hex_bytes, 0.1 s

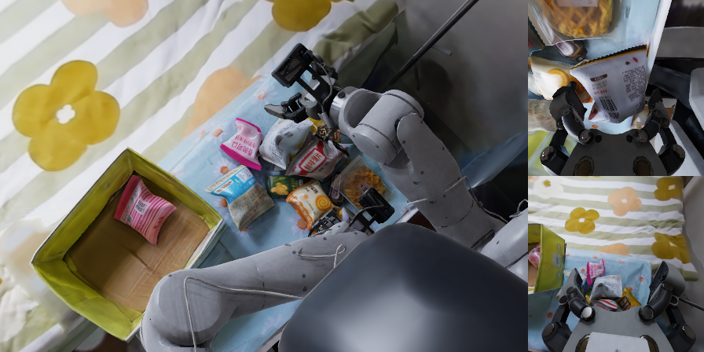R 41 935 352, -64 57 51, 63 1 78, 121. L 172 1134 70, 11 98 18, 69 5 -72, 113. Camera 1179, 0 98 18, 100 0 0

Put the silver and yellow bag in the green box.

8008008008008008000007F081F8098008008001E2
